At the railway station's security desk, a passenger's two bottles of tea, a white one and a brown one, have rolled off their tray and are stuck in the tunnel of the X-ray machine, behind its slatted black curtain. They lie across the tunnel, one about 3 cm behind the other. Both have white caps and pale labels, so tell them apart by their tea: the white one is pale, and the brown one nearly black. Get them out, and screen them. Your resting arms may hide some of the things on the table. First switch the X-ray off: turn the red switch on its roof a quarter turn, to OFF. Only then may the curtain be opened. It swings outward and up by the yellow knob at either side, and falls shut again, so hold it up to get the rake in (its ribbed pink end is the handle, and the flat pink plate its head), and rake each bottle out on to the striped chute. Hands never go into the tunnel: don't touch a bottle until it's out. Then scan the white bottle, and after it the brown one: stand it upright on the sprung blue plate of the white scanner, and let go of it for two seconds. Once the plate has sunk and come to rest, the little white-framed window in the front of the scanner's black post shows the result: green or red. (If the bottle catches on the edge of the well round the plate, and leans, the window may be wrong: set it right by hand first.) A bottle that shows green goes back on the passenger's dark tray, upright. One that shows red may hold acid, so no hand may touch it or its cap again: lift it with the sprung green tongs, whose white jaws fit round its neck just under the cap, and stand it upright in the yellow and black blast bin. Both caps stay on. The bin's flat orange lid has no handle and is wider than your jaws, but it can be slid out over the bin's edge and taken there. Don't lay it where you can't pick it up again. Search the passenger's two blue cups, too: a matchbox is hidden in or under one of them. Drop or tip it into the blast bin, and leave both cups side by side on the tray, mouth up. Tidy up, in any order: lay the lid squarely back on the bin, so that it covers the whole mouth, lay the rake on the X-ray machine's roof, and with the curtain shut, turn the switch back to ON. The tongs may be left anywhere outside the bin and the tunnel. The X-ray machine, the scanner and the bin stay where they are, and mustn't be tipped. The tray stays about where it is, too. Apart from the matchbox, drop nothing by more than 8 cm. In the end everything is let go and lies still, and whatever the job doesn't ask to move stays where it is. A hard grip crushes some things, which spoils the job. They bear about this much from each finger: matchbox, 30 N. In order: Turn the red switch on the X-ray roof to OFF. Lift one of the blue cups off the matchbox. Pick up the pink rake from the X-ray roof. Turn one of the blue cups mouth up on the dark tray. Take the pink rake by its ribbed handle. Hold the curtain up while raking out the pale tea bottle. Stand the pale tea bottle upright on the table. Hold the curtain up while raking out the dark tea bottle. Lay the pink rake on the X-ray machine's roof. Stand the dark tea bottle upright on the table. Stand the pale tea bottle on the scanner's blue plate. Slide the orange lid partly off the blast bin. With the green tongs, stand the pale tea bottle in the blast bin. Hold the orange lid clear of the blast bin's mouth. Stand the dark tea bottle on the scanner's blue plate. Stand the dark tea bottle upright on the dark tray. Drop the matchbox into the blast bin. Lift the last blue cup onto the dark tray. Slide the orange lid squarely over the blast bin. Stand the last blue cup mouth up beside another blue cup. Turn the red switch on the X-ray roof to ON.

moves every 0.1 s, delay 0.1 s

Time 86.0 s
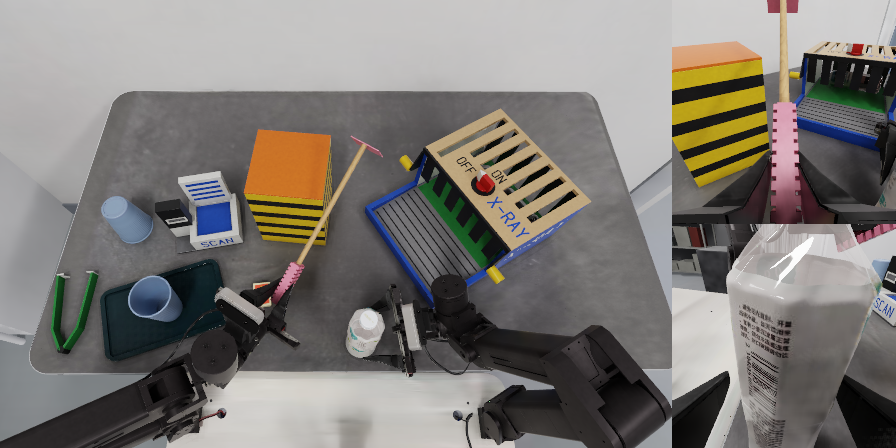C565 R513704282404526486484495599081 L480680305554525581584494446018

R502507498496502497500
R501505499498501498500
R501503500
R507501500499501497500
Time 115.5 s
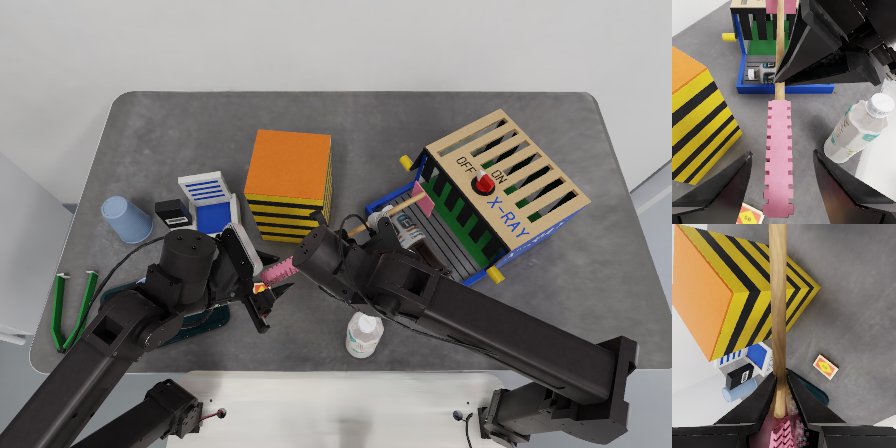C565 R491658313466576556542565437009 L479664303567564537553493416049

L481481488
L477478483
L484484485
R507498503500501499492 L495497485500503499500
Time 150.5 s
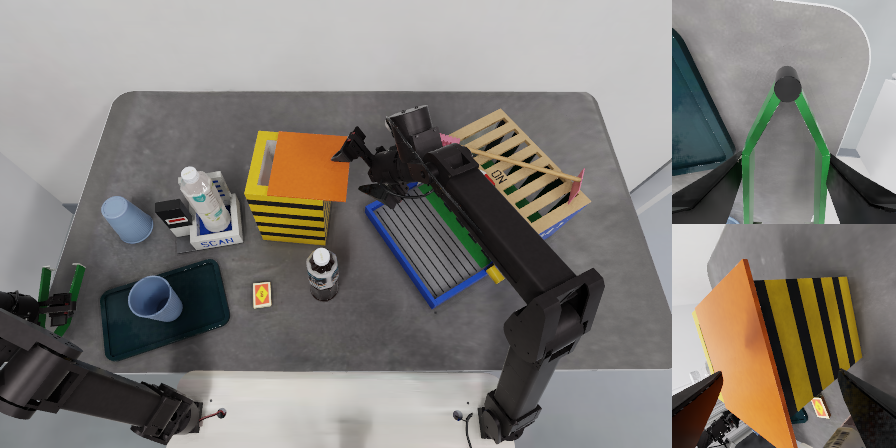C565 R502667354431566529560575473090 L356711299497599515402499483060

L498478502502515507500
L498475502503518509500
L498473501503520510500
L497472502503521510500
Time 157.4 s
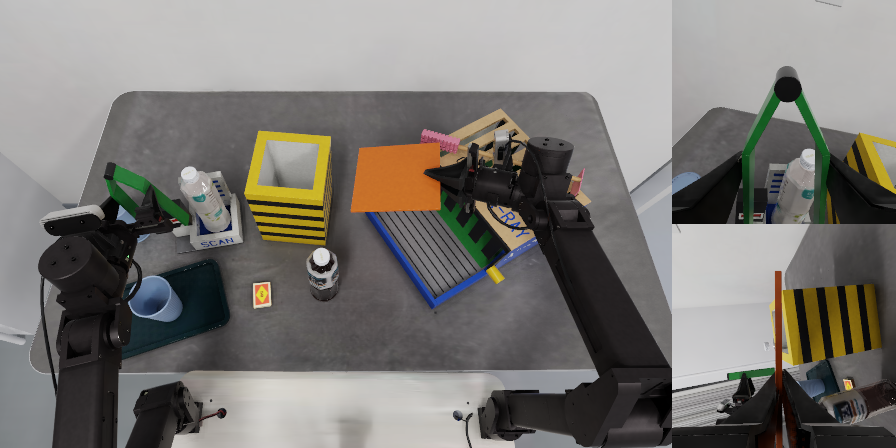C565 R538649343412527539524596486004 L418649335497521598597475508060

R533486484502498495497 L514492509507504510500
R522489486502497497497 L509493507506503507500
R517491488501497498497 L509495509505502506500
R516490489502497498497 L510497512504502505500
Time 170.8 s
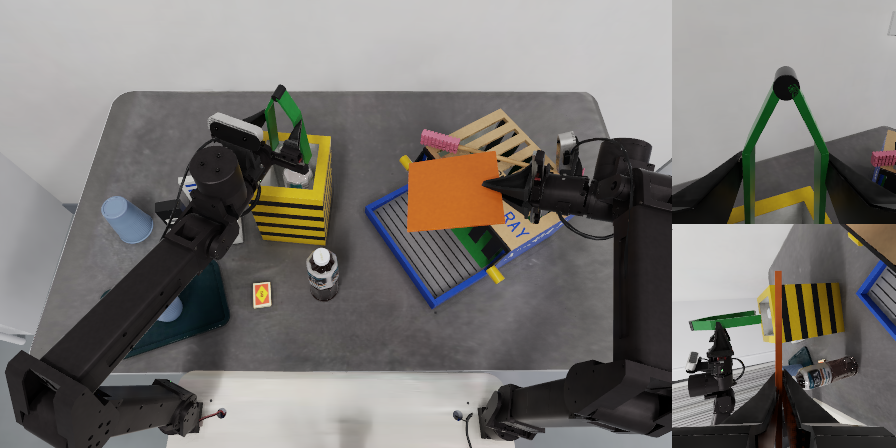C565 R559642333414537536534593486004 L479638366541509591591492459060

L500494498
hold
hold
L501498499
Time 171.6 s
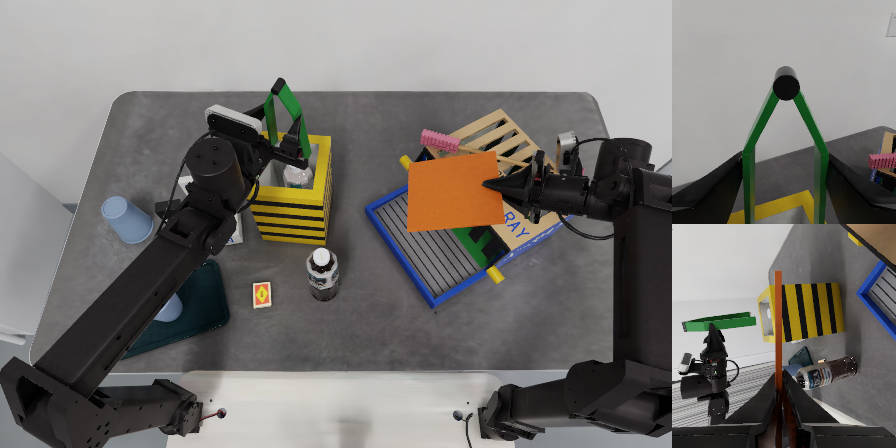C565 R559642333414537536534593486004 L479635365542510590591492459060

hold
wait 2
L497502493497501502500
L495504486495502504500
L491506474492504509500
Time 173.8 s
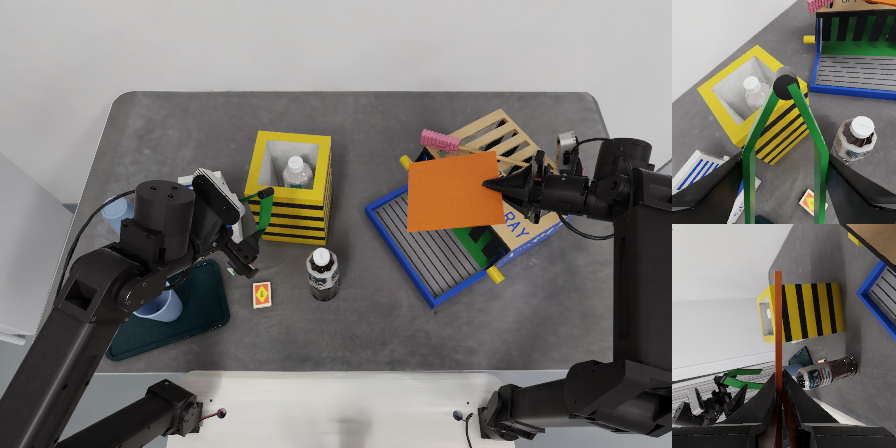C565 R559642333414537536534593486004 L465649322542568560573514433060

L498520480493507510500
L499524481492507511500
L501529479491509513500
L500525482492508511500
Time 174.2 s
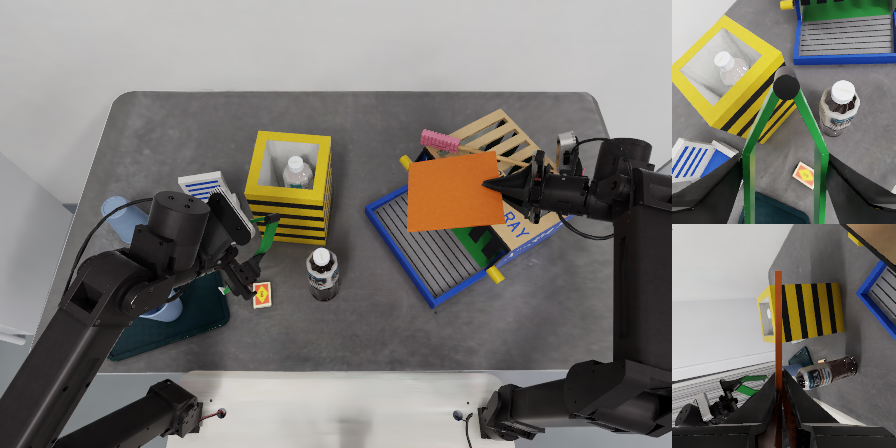C565 R559642333414537536534593486004 L465657313537579548563517424060

L500527484493507511500
L503531483492508512500
L502528485492508511500
L503529486492508511500
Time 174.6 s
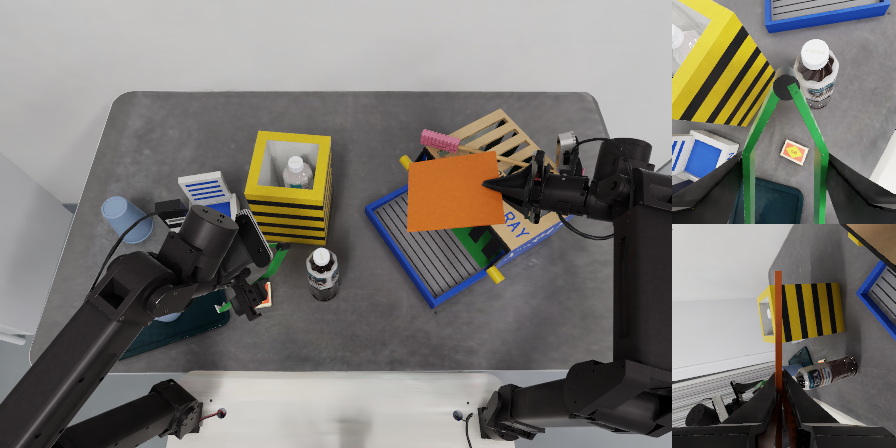C565 R559642333414537536534593486004 L466666307530588537552517417060

L504532486493509511500
L504531486493508510500
L504531487493508511500
L505534486492509512500
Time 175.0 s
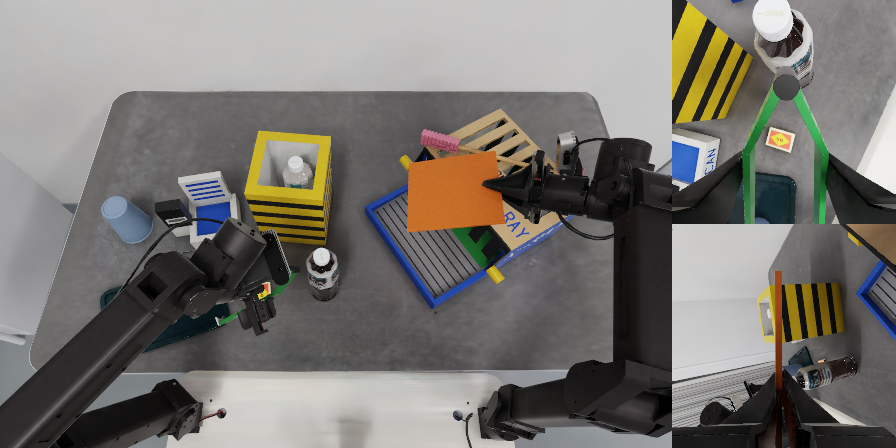C565 R559642333414537536534593486004 L467676303523593527543516411060

L504531487493508510500
L504530487493509510500
L506532487493510511500
L504530487493509510500
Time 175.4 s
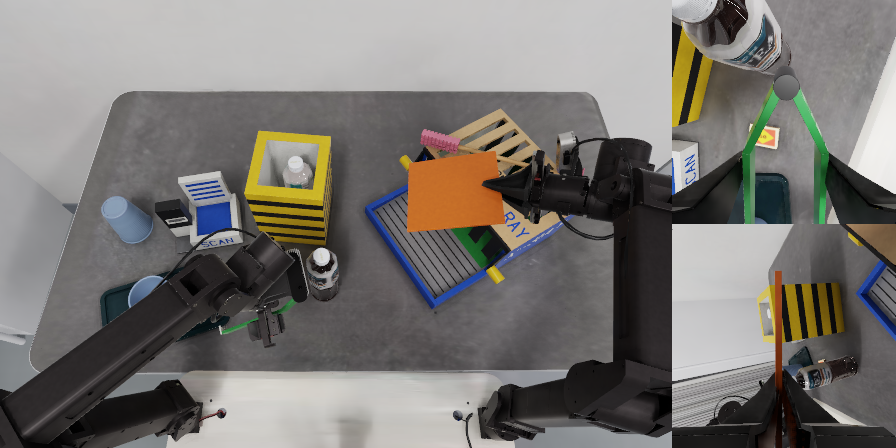C565 R559642333414537536534593486004 L469688298511598516529512405060

L504530487493509510500
L505533485492510511500
L503531486492509511500
L502531488493508510500
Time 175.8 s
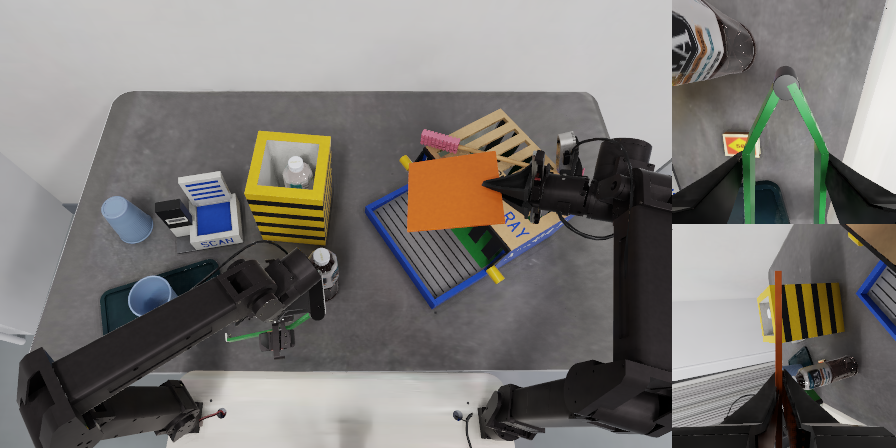C565 R559642333414537536534593486004 L471698294501600508518507402060

L502534488494508509500
L501532488494507508500
L500532492496505506500
L499535495497503504500
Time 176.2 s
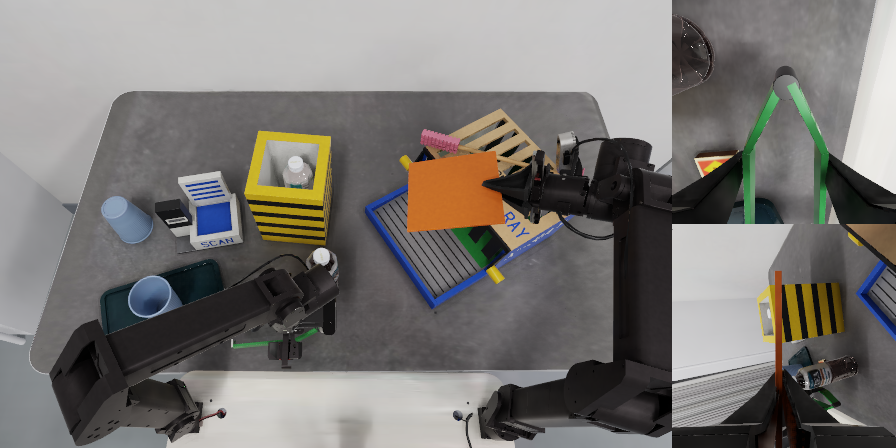C565 R559642333414537536534593486004 L473710290491600501508501400060

L497533496498502503500
L498526497
L498519498
L497515497
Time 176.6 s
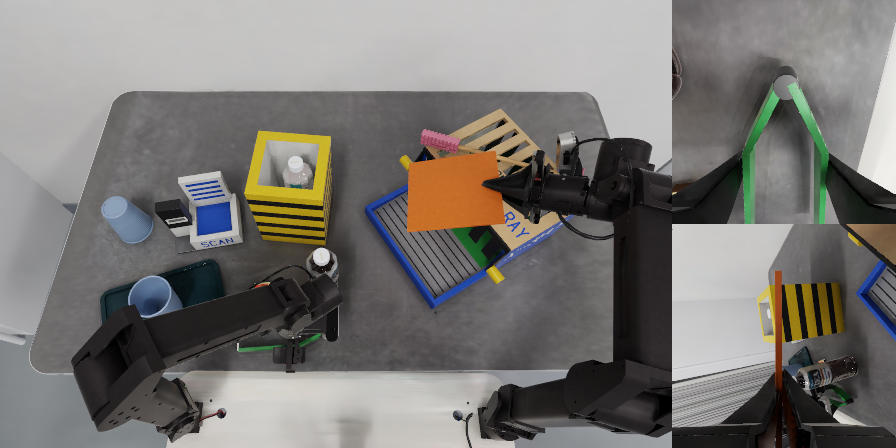C565 R559642333414537536534593486004 L473720289489599500506500400060

L496509497
L495505496
L495503496498500502526
L494503496498500502526
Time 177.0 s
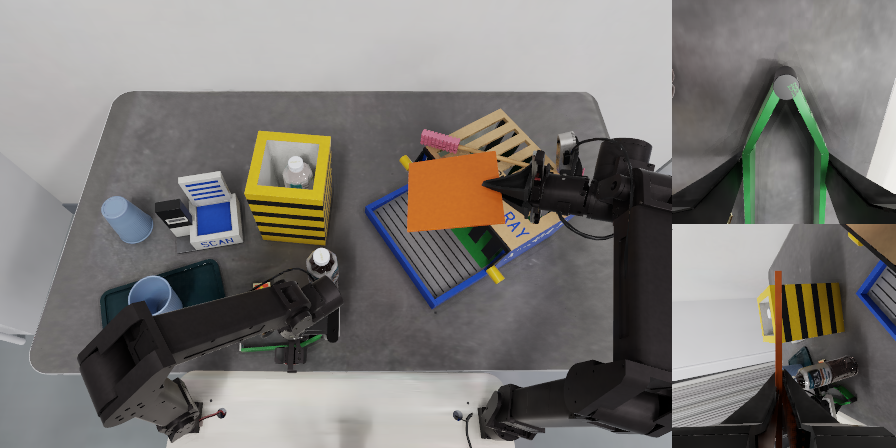C565 R559642333414537536534593486004 L474723290490599500506501400060

L494503496498500502515
L494502496498501502500
L496501496
L497501497
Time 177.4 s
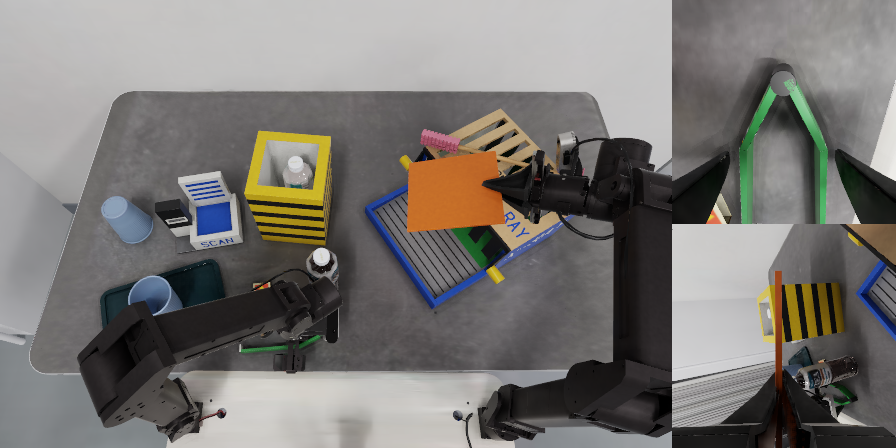C565 R559642333414537536534593486004 L473724289489599500506501400084

L498501498
L499495499502496497500
L500488500504493493500
L503481501508490487500
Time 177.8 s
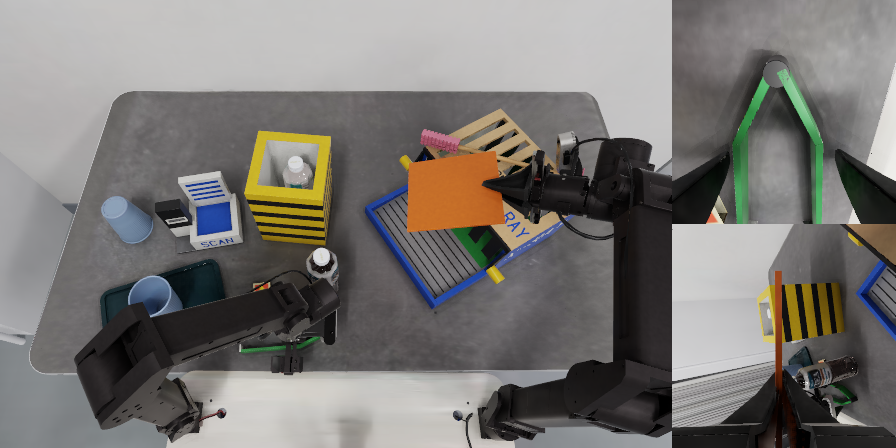C565 R559642333414537536534593486004 L472723288490599500507501400084

L504478502509488485500
L504476502509486483500
L505476503509486483500
L505476505509486482500
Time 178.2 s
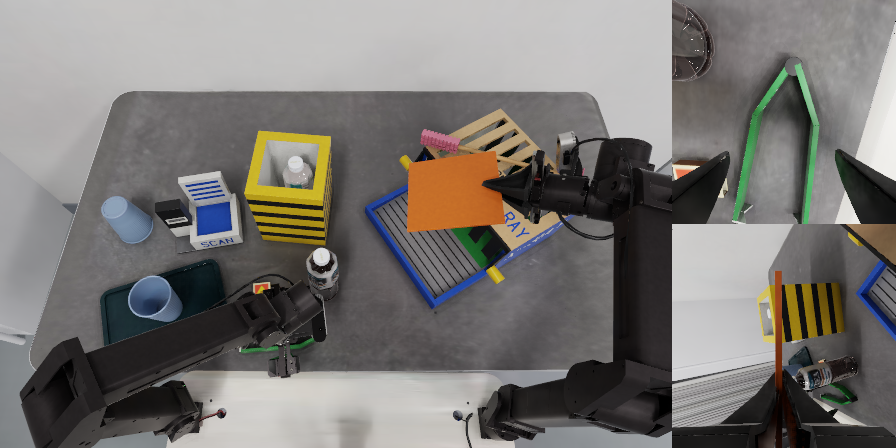C565 R559642333414537536534593486004 L472715288507599511522509403084

L506477506508486482500
L507477508508487481500
L507477509508487481500
L508476512509487481500
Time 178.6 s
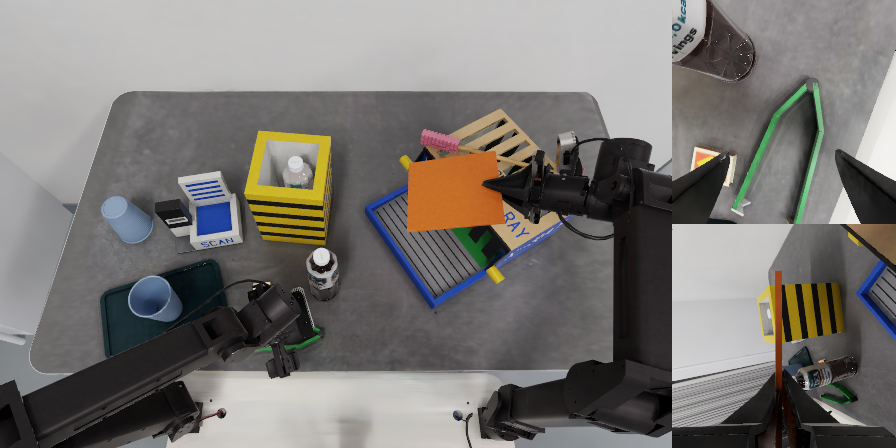C565 R559642333414537536534593486004 L474708290524594523539512409084

L508476513509487481500
L509476515508487480500
L509476517508487480500
L509475517508488479500
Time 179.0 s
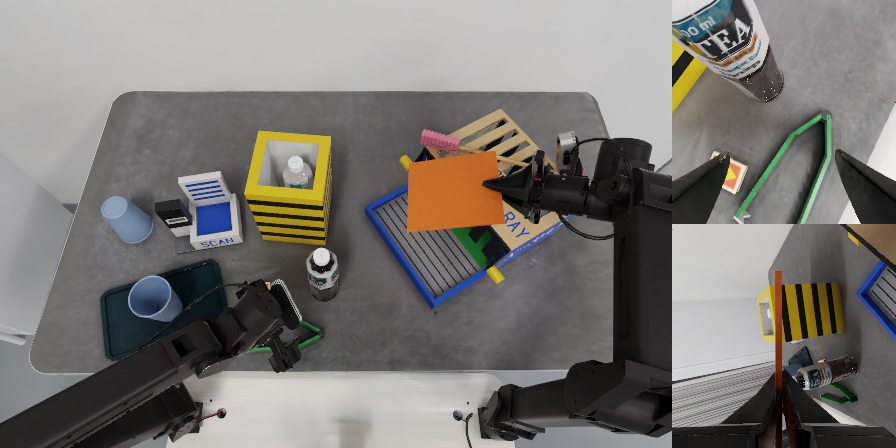C565 R559642333414537536534593486004 L476701294539584537555510417084

L509475517508489479500
L510474517508489478500
L510474518508490477500
L509474517507491478500
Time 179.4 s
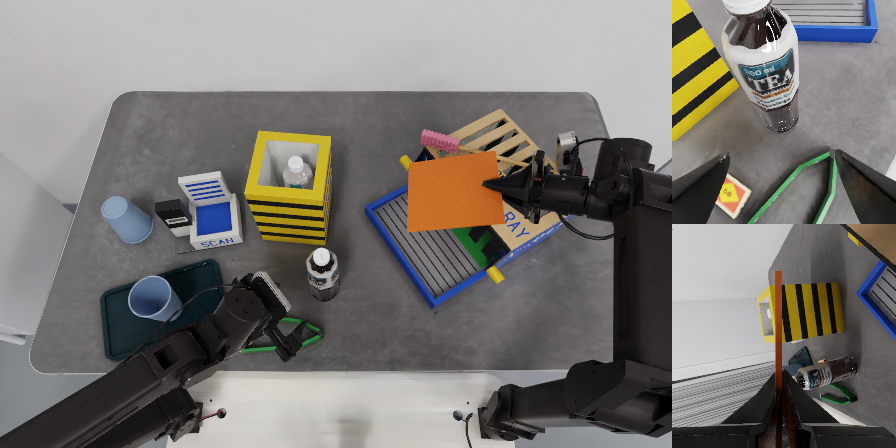C565 R559642333414537536534593486004 L479695299552570549567502426084

L508474515507492480500
L506481510505495487500
L504487506503497493500
L502492503502499496500
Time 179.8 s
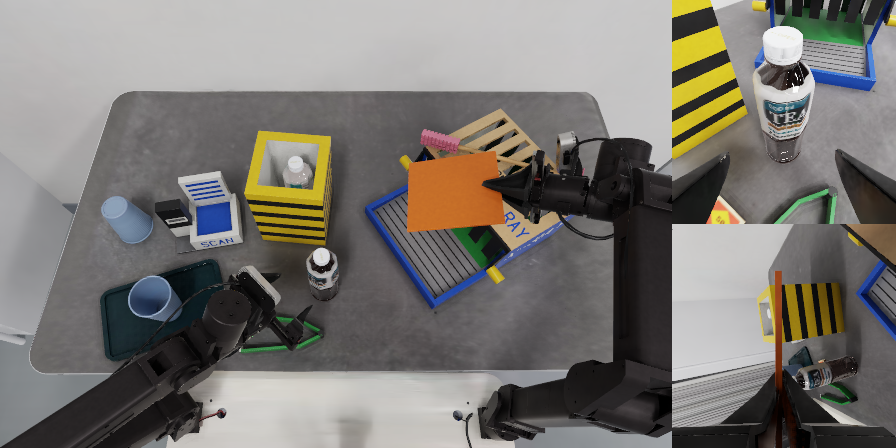C565 R559642333414537536534593486004 L481690303559558557572494431084

L502493503502499497500
L502493503502499497500
L502493503502499497500
L501494502
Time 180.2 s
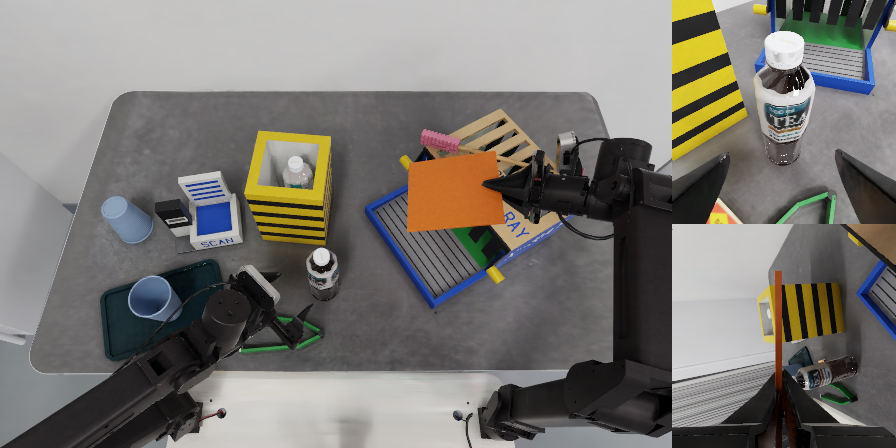C565 R559642333414537536534593486004 L482689303559557557573493432084

L501496501
L500498501
hold
hold
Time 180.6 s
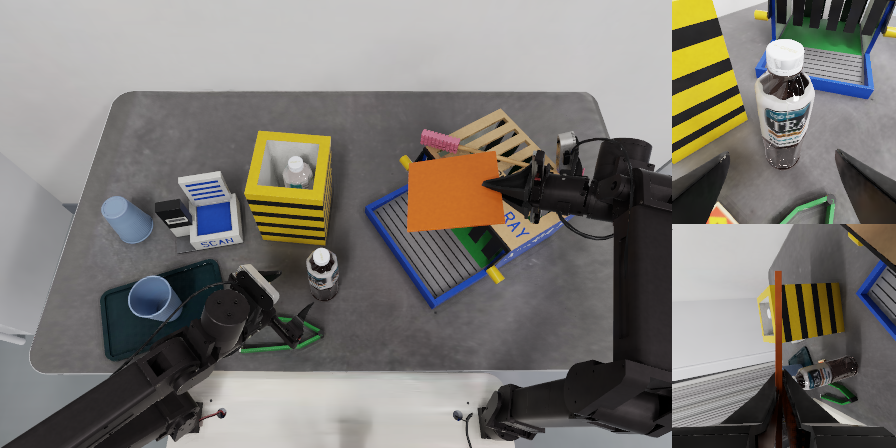C565 R559642333414537536534593486004 L482688304560555558573492432084

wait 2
L505503505502500499500
L511506510503500498500
L518511517504500497500
L522512522505500495500
L522510522505500495500
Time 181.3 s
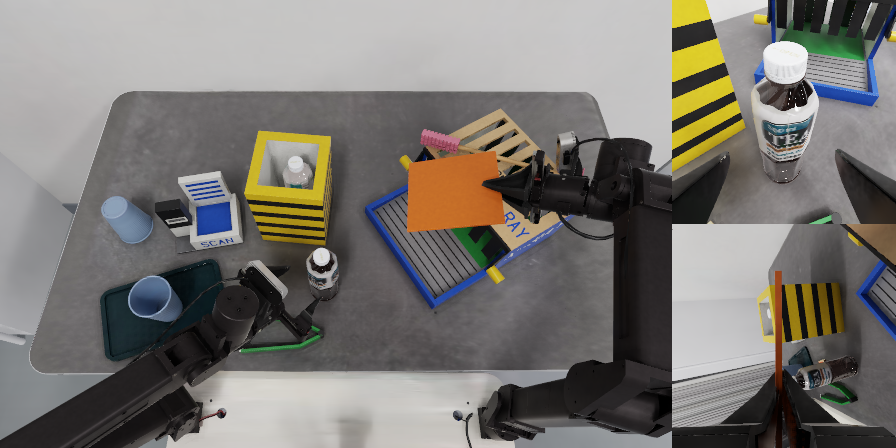C565 R559642333414537536534593486004 L487692308561552559573492432084

L520507520506501495500
L516505515505501496500
L513505512504501497500
L509504509503500498500
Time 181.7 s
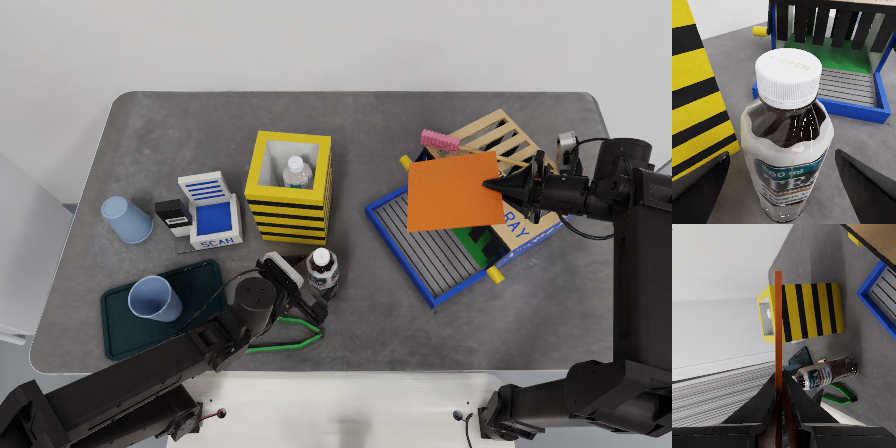C565 R559642333414537536534593486004 L493695315564545562573492432084

L507505507
L504503504501500499460
L502502501501501500460
L501501500501501500460
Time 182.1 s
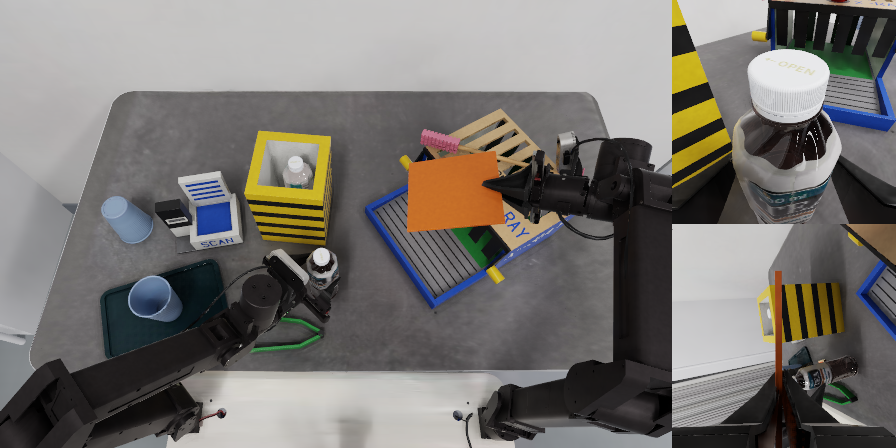C565 R559642333414537536534593486004 L496696317565543563572492432064

L500501500500500501460
L500501500500500501460
L500502500500500501460
L500502500500501501460
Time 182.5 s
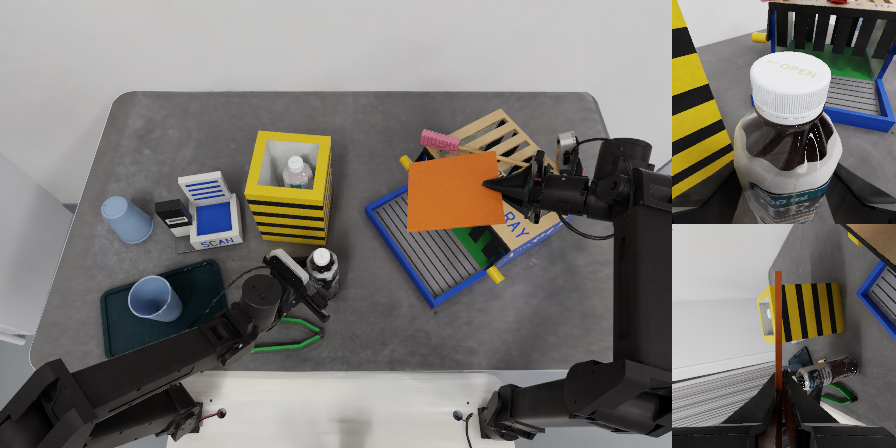C565 R559642333414537536534593486004 L496696318565543563572492431054

L498491500
L496480501501500500490
L494465502
L494449505503500497490
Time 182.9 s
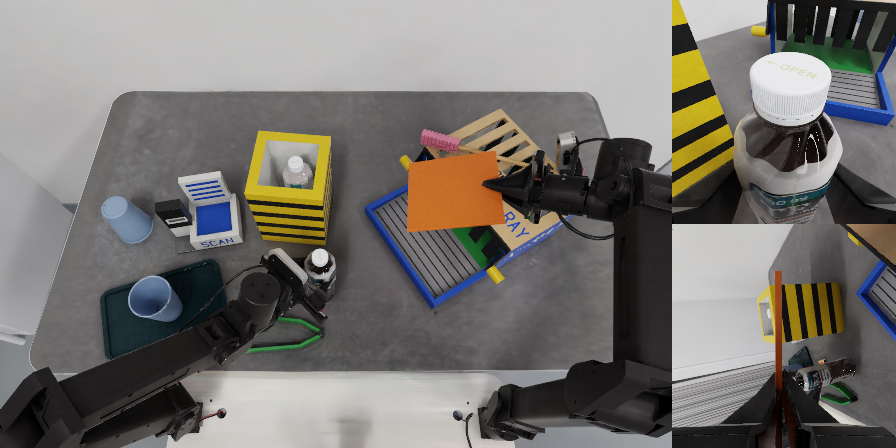C565 R559642333414537536534593486004 L494696317564546562572492431054

L497441508505500495490
L499445507505500494490
L500465504504501495490
L502478502504501496490
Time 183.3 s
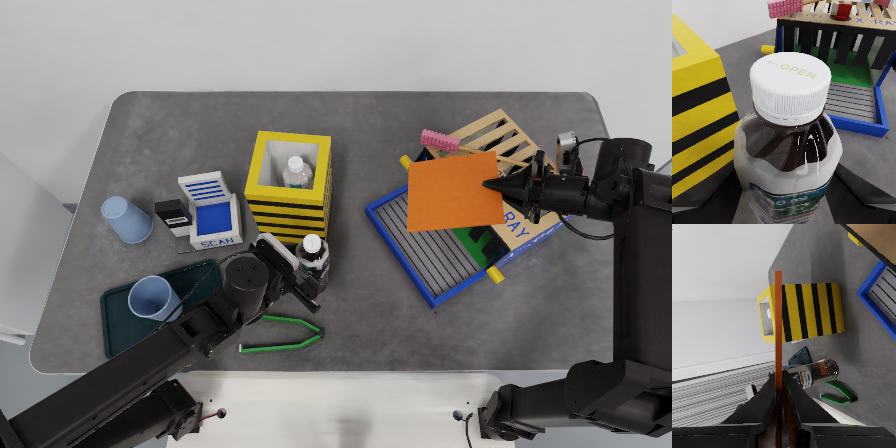C565 R559642333414537536534593486004 L491682318562548562573493432054

L504482502504501495490
L504479504505500494490
L505478505506500494490
L505478505506500494490
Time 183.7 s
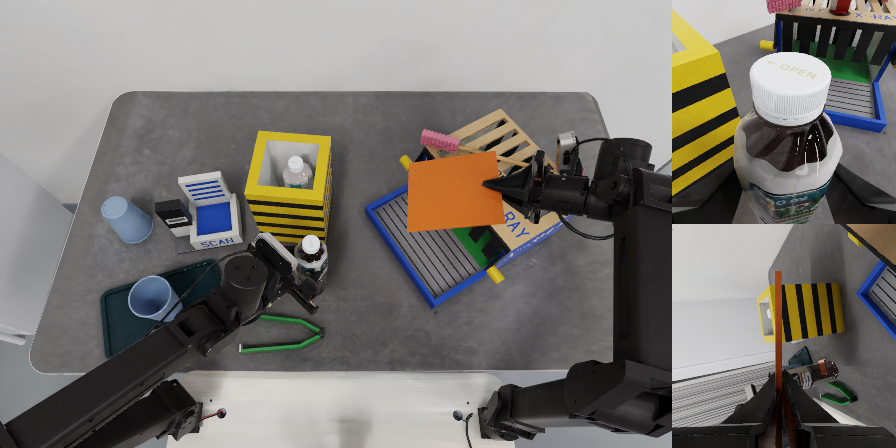C565 R559642333414537536534593486004 L490683317562550561573493432054

L505480505505500494490
L503486503504500496490
L502493501
hold
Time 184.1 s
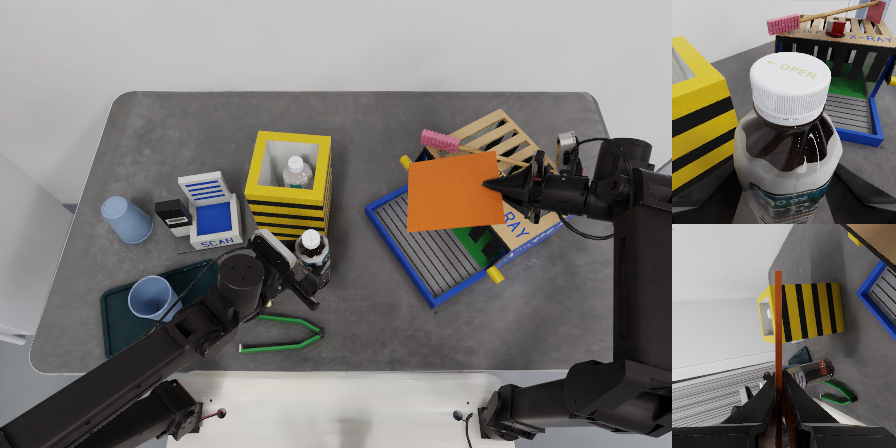C565 R559642333414537536534593486004 L492678319564543563572493431054

hold
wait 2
L492499502500496500490
L485499503500493500490
L472499505500487500490
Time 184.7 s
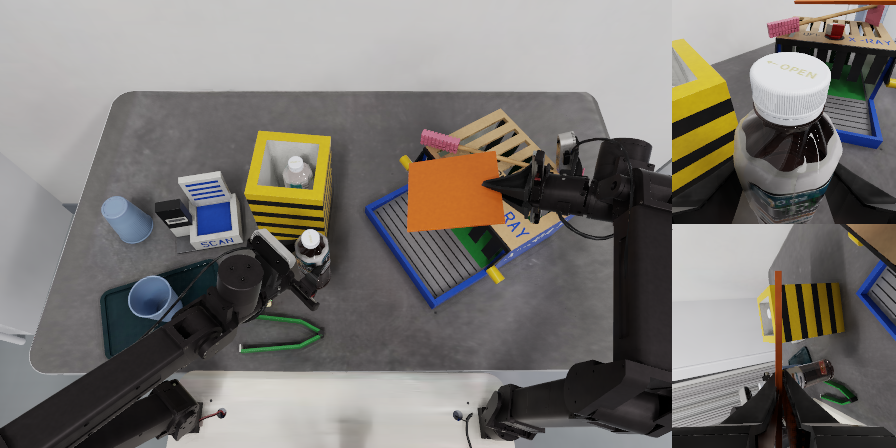C565 R559642333414537536534593486004 L491676319564542564573492432054

L462502507498483501490
L469505505498486502490
L469505506498486502490
L466505506498484501490
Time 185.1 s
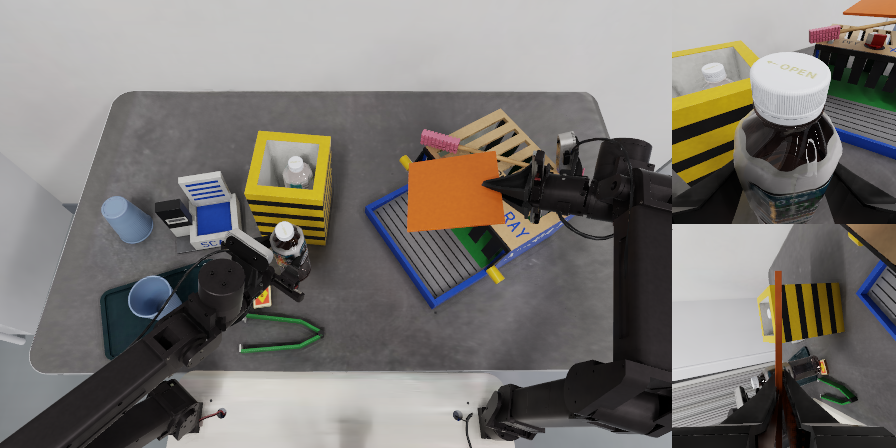C565 R559642333414537536534593486004 L481674321553541574583493445054

L469504505498486501490
L466505508498484501490
L463505509498483501490
L468505507498485501490
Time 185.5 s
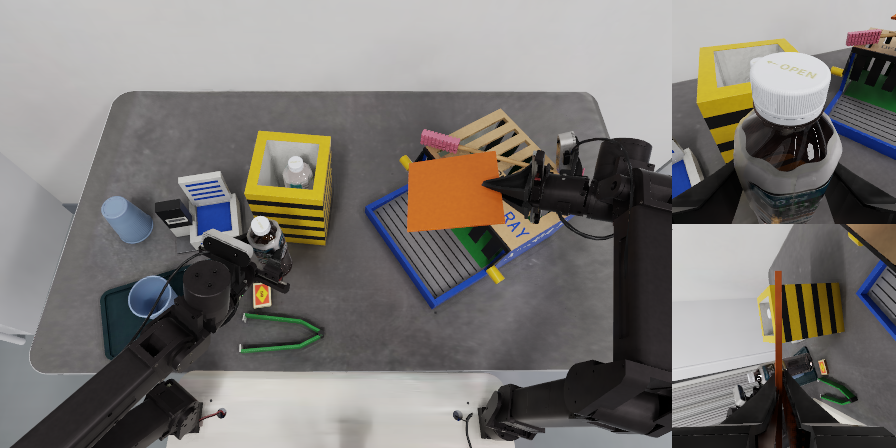C565 R559642333414537536534593486004 L469674324538541583592492461054

L467505509499484502490
L465505510498483501490
L468505509498485501490
L466504511499484501490
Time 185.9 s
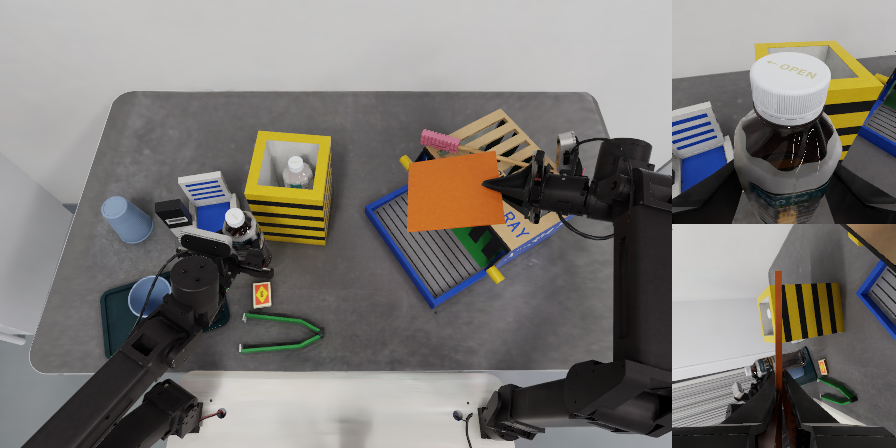C565 R559642333414537536534593486004 L457674328522542588598492480054

L465502514499483501490
L470502512500485501490
L469501515500485501490
L468501518500484500490
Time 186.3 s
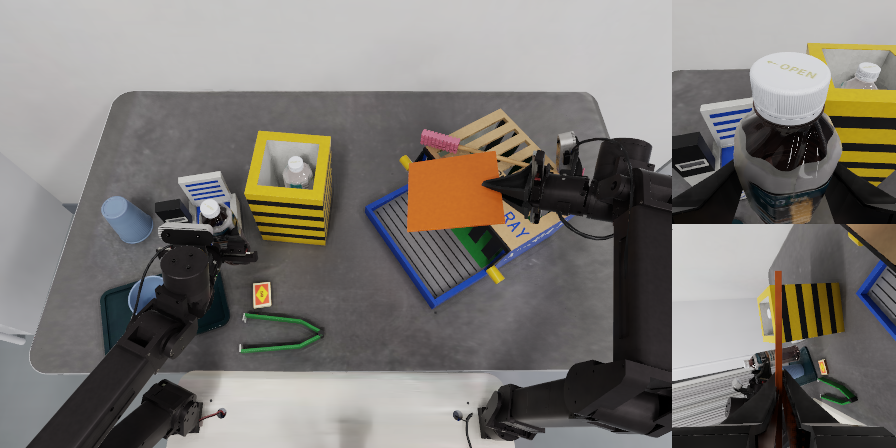C565 R559642333414537536534593486004 L446674332505543590600492498054

L472502516500486500490
L475502520501489501490
L476503526501490501490
L479502524500491501490
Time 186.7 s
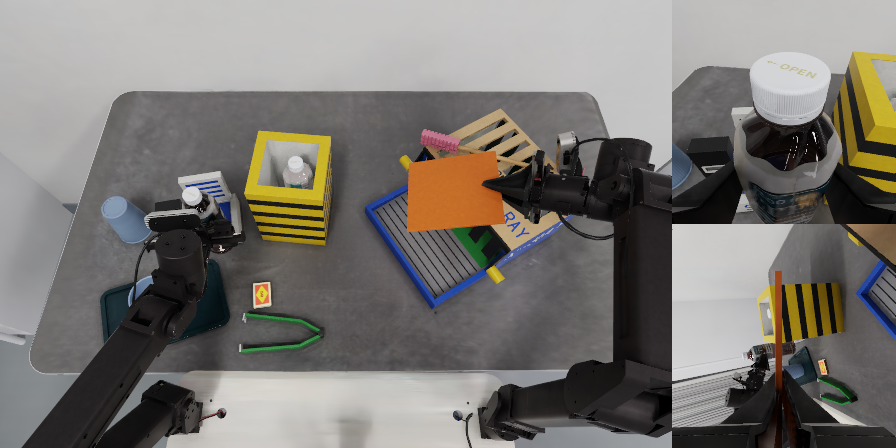C565 R559642333414537536534593486004 L437675340492543590599492513054

L484502525500495501490
L486503529501497501490
L489505528
L492504523
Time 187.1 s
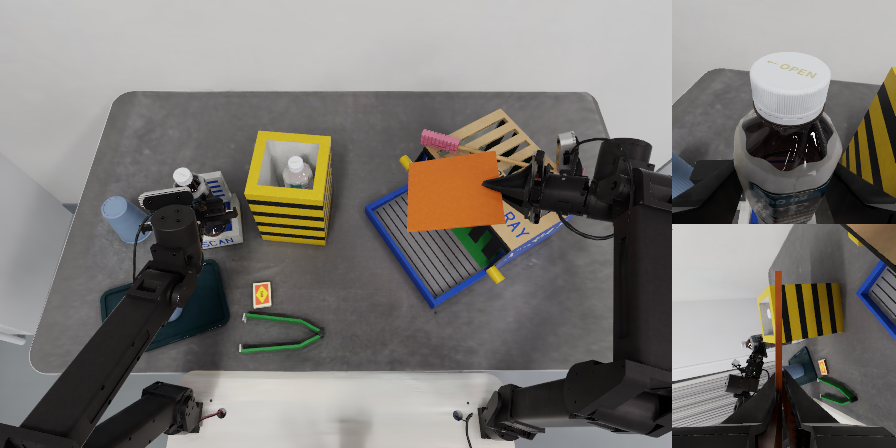C565 R559642333414537536534593486004 L431677350486543589598492519054

L495502517
L496502513
L497506507
L497510502
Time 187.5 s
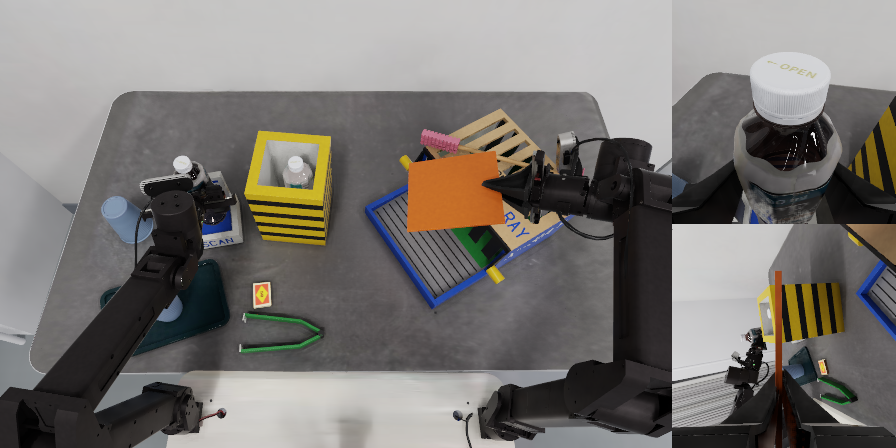C565 R559642333414537536534593486004 L430677356486542590598491519054

L497513500
L497516499
L498516499
L498515499
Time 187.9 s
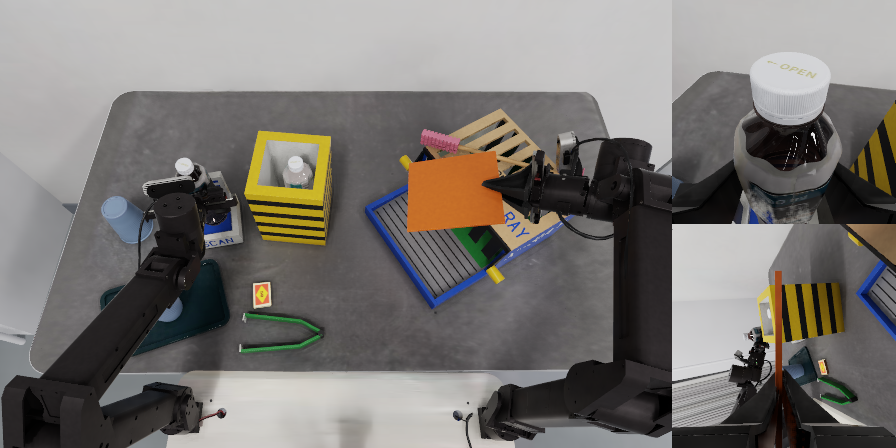C565 R559642333414537536534593486004 L430681357486541590598491519054

L498515499
L497515499
L497515499
L497513499
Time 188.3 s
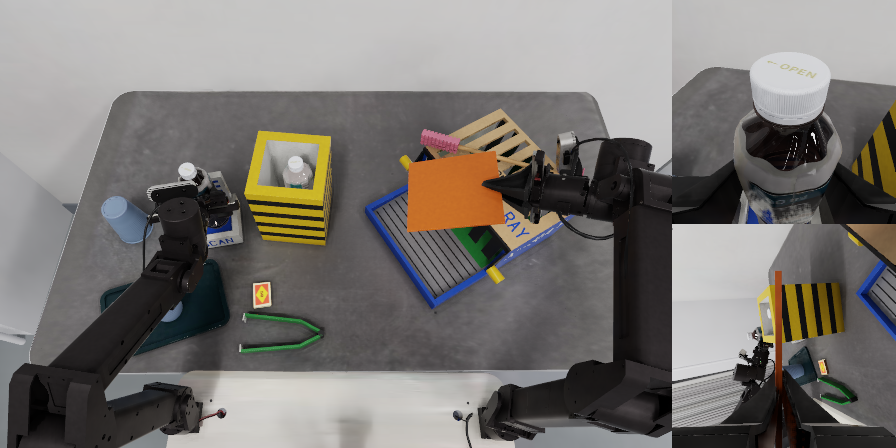C565 R559642333414537536534593486004 L430685357486541590598491519054

L498510499
L497509498
L497509497497499501535
L497509497497499501535
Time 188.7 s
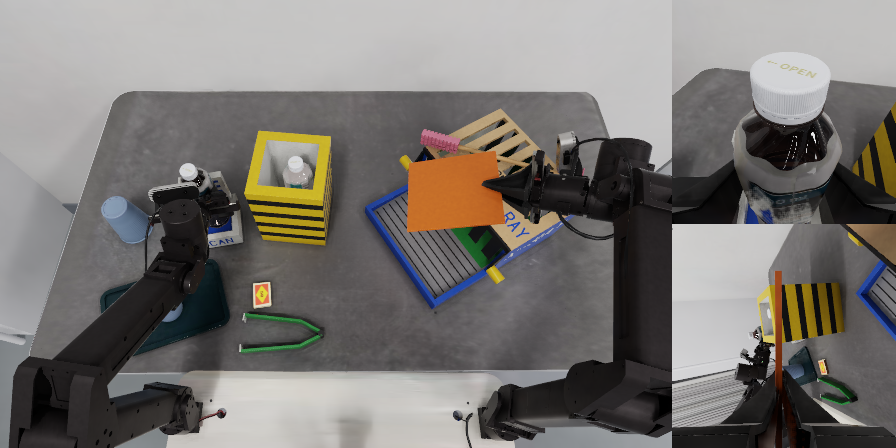C565 R559642333414537536534593486004 L430685357486540591598491519057

L497510496496499501529
L497521492492499501509
L498522492492499501500
L499515495494499501500
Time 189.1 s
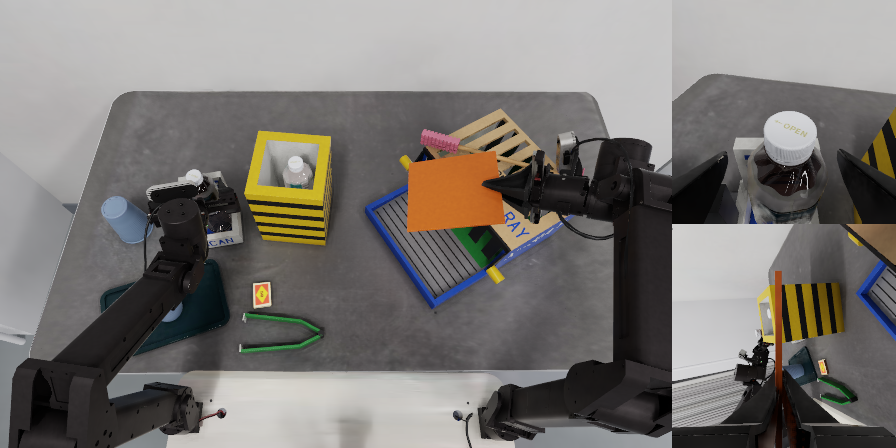C565 R559642333414537536534593486004 L429684358486538591598490519088

L499508497497500501500
L500504492497500500500
L503500487
L505495477496500499500
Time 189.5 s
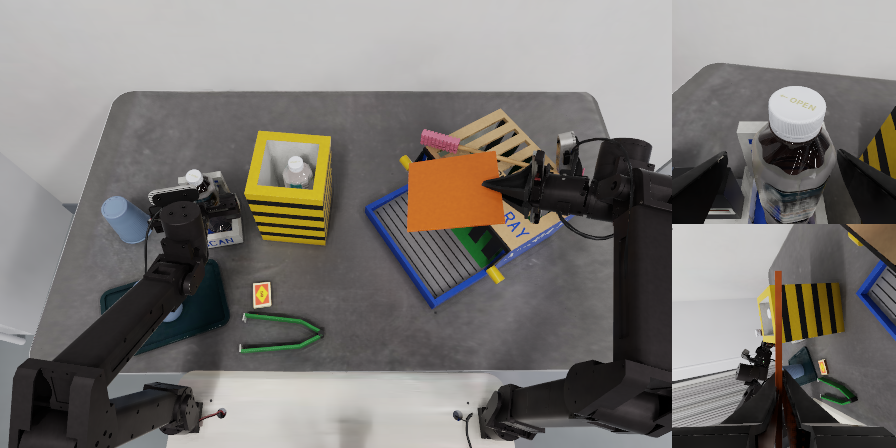C565 R559642333414537536534593486004 L429687355485542589598492520088

L506493473496500499500
L504494476496500499500
L503497480496500500500
L503497483496500500500
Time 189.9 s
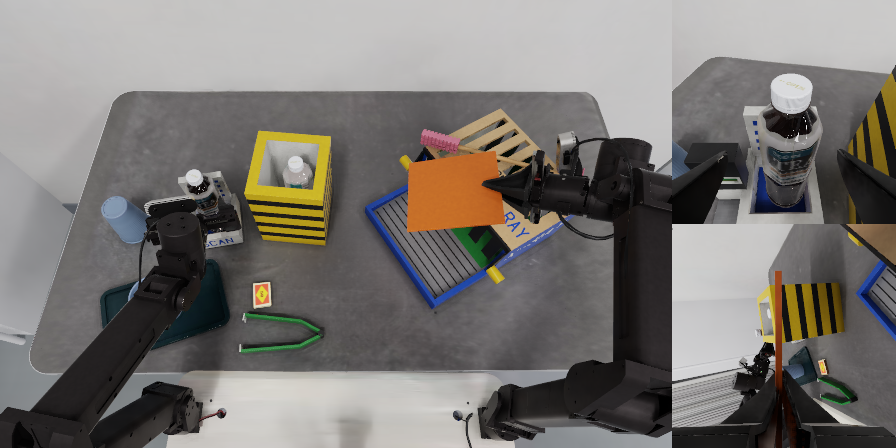C565 R559642333414537536534593486004 L431684347486546588598492520088

L502497485497499500500
L502498487
L501497491499499499500
L501497492
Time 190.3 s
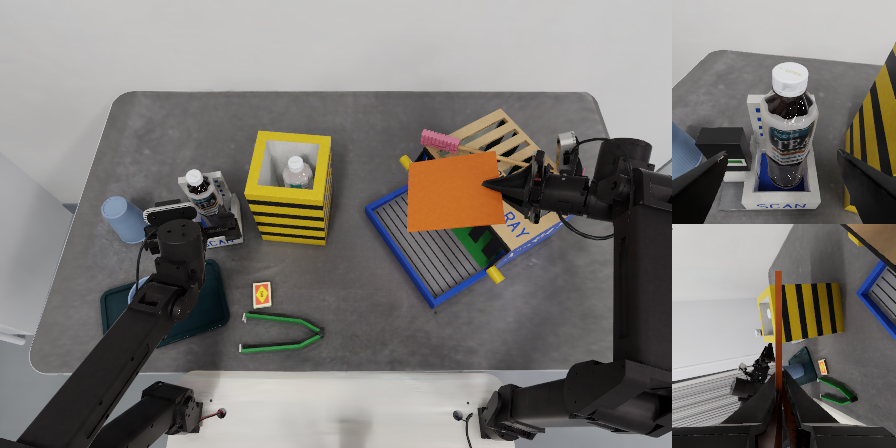C565 R559642333414537536534593486004 L432683342486549586598493520088

L501498492498500500500
L502497492
L502496492
L501496494
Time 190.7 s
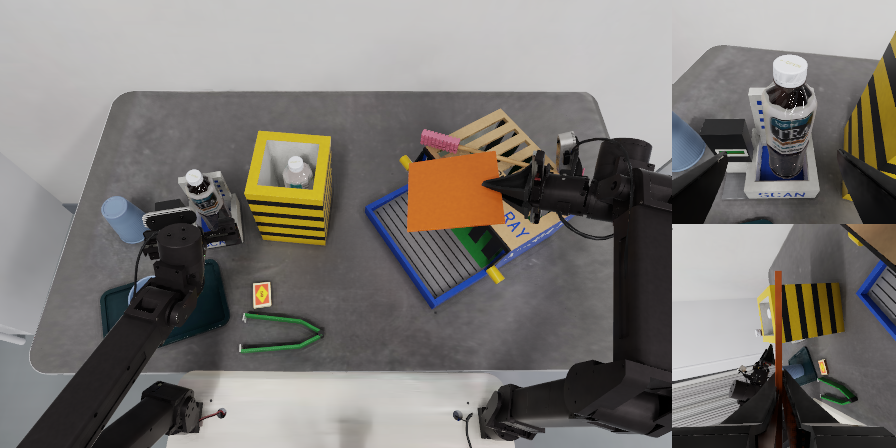C565 R559642333414537536534593486004 L432682339486550585598493520088

L500497497
hold
hold
hold
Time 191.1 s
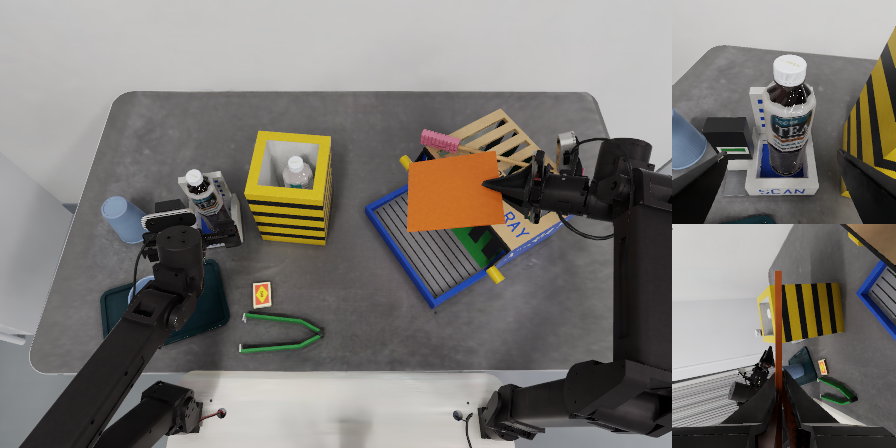C565 R559642333414537536534593486004 L432682338486550585598493521088

hold
L499502509
L497506518
L496509528
L497509532
L497508533
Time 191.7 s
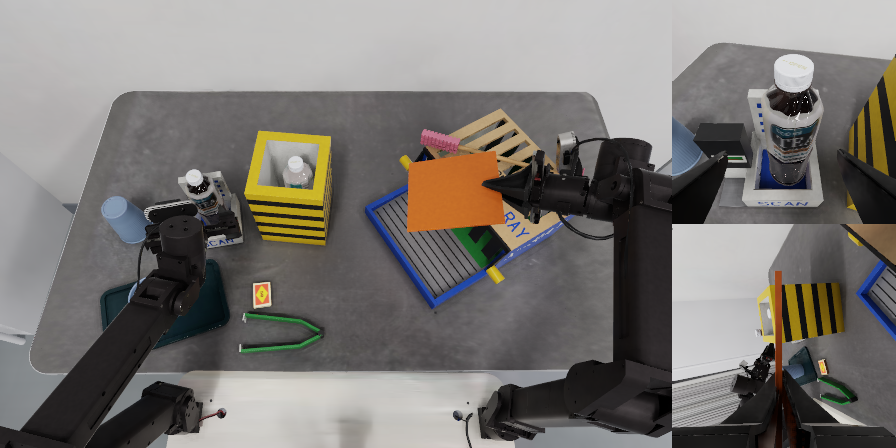C565 R559642333414537536534593486004 L431686344485552584597493522088

L498507531
L498505526
L499504521
L499503516
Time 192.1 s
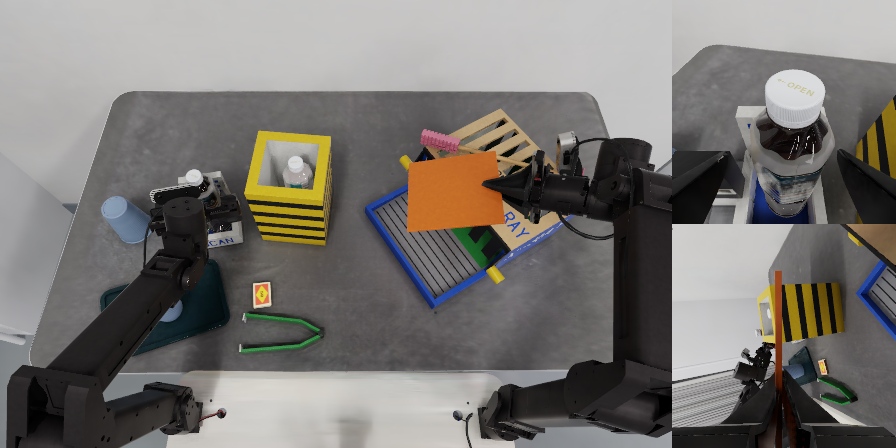C565 R559642333414537536534593486004 L430689353485551585597493522088

L500503513
L500502508500501500460
L501500504500501500460
L501499502500501500460
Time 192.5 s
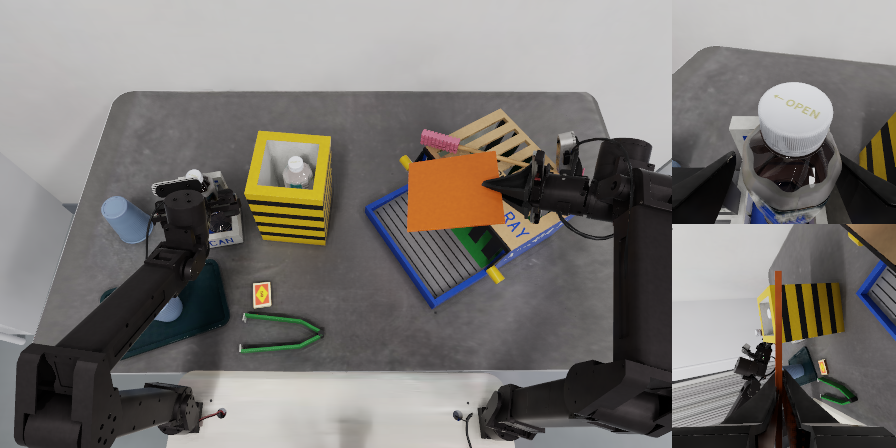C565 R559642333414537536534593486004 L429690358485551585597493522075

L499501502500501500460
L500501501500501500460
L500500501500501500460
L500489501
